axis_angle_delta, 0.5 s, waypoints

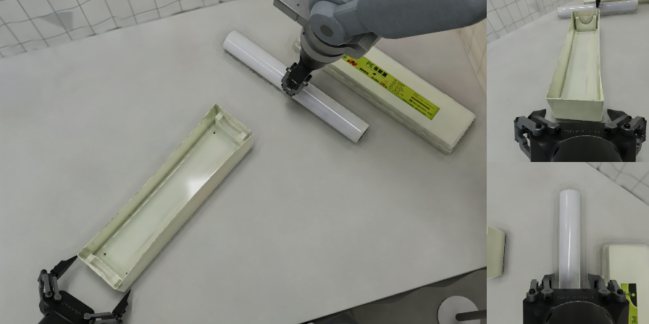R 499 -186 46, 13 8 -99, 57 -82 1, 56. L 272 217 29, 55 -52 -65, -75 -66 -12, 101. Camera 103 32 1021, 28 -8 -96, -28 -96 0

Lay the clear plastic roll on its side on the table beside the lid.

right position: 0.0 0.2 6.4; rotation: 0.58 0.41 0.71 0.3; gripper: 10.2
left position: -3.1 2.8 4.0; rotation: -0.24 -0.50 -0.83 0.3; gripper: 10.2
